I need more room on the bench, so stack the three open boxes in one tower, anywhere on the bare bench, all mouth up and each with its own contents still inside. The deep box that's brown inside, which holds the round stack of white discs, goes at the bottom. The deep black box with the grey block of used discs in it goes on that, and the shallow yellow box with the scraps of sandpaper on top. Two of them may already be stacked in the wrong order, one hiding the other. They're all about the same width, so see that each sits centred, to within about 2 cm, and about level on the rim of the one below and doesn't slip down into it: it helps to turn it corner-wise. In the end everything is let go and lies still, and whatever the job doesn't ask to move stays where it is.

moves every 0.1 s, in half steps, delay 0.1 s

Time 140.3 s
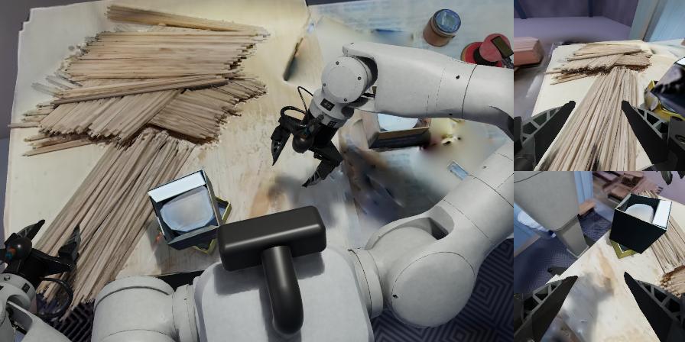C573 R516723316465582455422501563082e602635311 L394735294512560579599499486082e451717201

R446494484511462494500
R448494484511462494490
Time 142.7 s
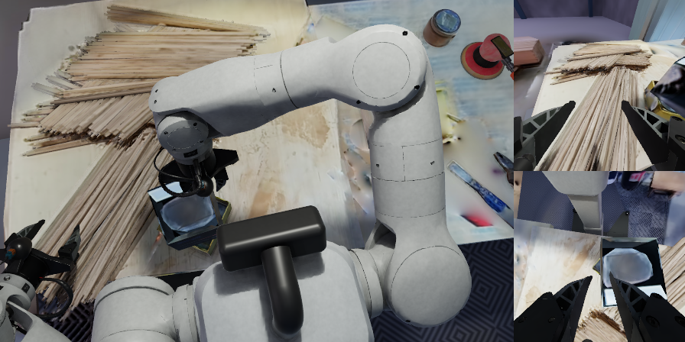C573 R476721306510597477404503471034e542623322 L394735294512560579599499486082e451717201

hold
hold
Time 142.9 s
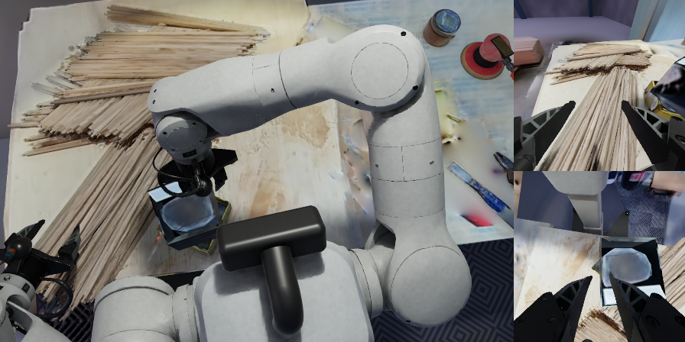C573 R476721306510597477404503471034e541623322 L394735294512560579599499486082e451717201

hold
R499516496504498501500
R497530493504496501500
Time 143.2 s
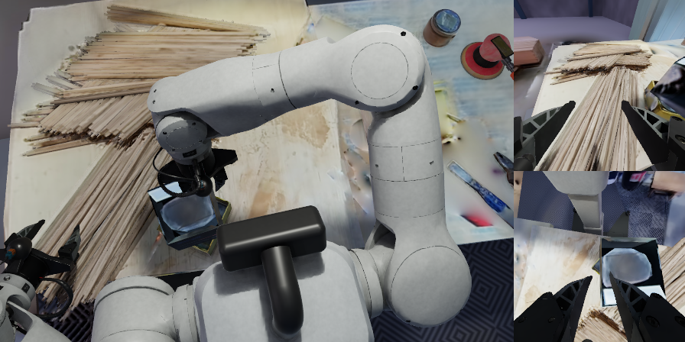C573 R476721306510597478405503470034e541623322 L394735294512560579599499486082e451717201

R499524494
R500522498
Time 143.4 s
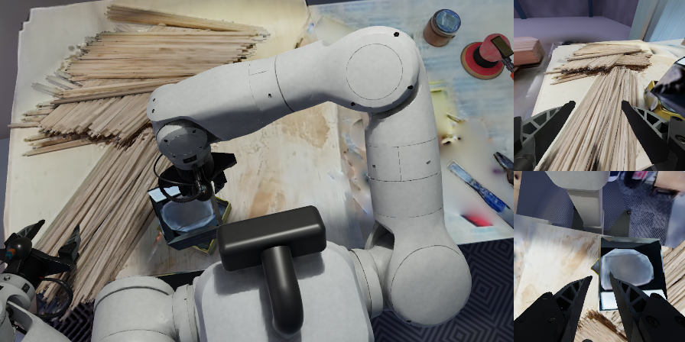C573 R476724305510597479405503468034e540624322 L394735294512560579599499486082e451717201

R500522498
R502524498
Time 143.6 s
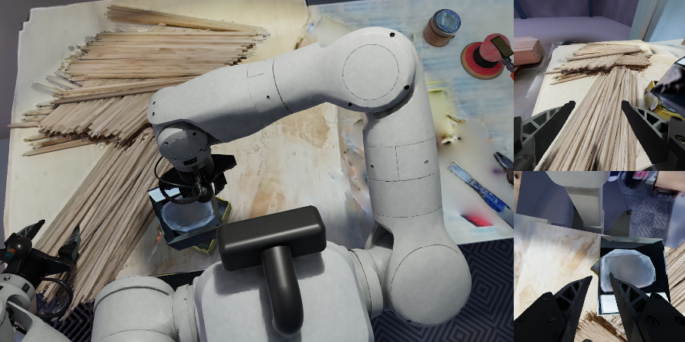C573 R476726305510597479405503468034e539625322 L394735294512560579599499486082e451717201

R502518498
R502516498
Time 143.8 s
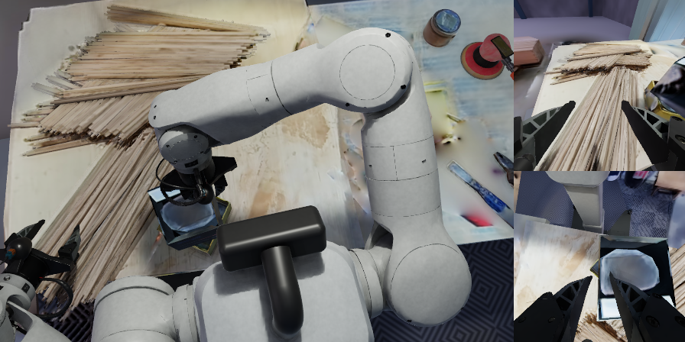C573 R476728305510597479405503468034e539626323 L394735294512560579599499486082e451717201

R500514498
R500512500
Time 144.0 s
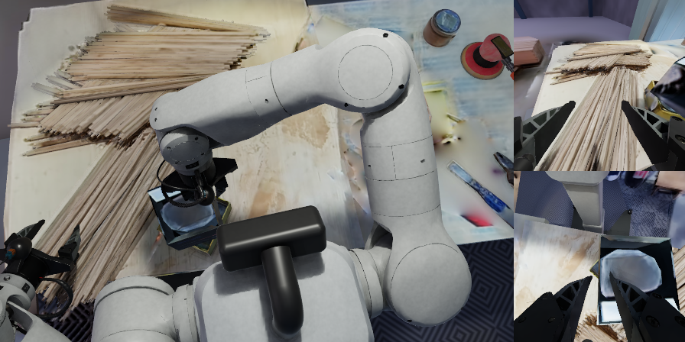C573 R476729304510597479405503468034e538626323 L394735294512560579599499486082e451717201

R500512500
R500512500
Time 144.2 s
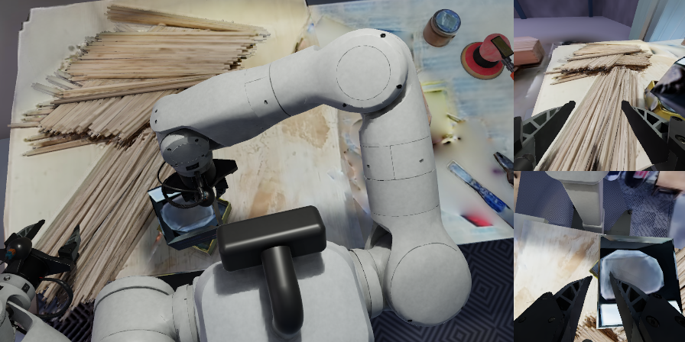C573 R476730304510597479405503468034e538627323 L394735294512560579599499486082e451717201

R500510500
R500504500502502498465
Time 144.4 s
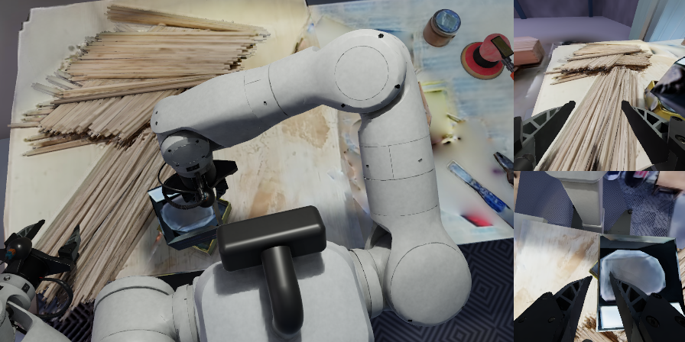C573 R476732304510597479405503468034e537627323 L394735294512560579599499486082e451717201

R500502502502502498465
R502502502502502500479
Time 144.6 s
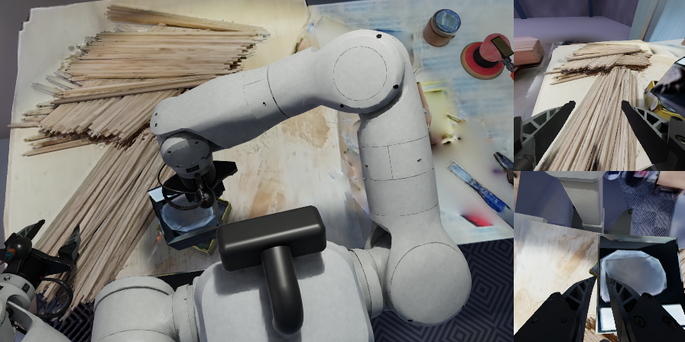C573 R476732304511597479405504468011e537627323 L394735294512560579599499486082e451717201

hold
hold
